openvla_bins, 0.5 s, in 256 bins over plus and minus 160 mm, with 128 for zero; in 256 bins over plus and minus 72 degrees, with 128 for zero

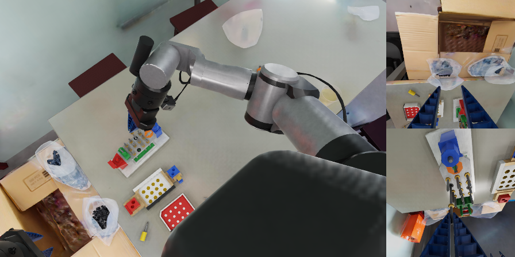R -195 2 788, -43 55 71, 50 80 -32, 5. L -373 289 634, -6 22 97, -71 -70 12, 35. Camera 886, 0 -36 -93

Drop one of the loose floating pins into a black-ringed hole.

128 130 133 128 128 128 0 128 128 128 128 128 128 87
